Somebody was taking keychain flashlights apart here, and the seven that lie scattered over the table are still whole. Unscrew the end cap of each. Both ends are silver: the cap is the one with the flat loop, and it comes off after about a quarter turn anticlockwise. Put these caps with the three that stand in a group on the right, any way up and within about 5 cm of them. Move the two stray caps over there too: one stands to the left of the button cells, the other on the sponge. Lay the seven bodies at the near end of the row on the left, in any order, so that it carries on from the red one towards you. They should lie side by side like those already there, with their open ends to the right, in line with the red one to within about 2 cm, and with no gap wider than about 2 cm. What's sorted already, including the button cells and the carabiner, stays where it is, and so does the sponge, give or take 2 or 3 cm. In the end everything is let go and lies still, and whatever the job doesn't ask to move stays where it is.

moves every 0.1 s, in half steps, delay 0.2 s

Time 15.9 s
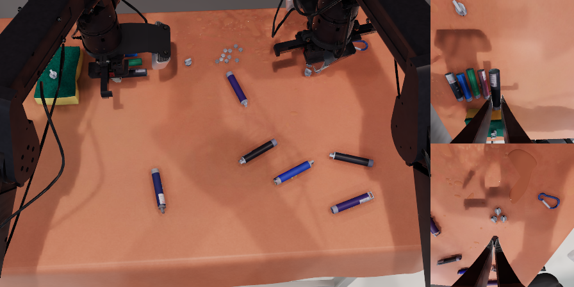C565 R543697376501600499597500526003 L457700375502600502504502400012

R502502494 L482502505504500508490
R502502494 L482500507504500508490
R504502494 L483498509504500508490
R504502496 L483496509504500508490
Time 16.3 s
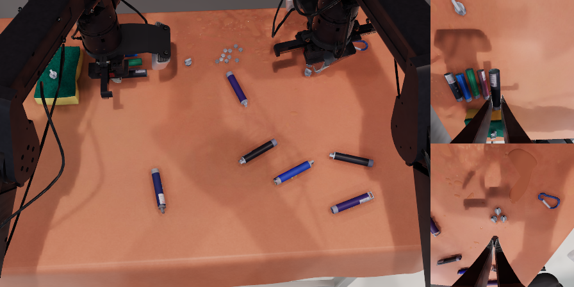C565 R543697376501600499597500526003 L457700375502600501504501400012

R504502496 L482498507504500508490
R502500496 L482502505502500508490
R502502494 L482504505502500508490
R504502494 L484502505504500508490
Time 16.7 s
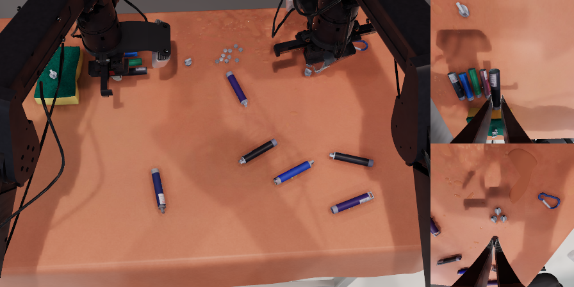C565 R543697376501600499597500526003 L457699375502600502504502400012

R504502496 L484504505502500508490
R502502496 L482502507504500508490
R502502496 L484498507504500508490
R502502496 L482500507504500508490
R502502496 L482498507504500508490
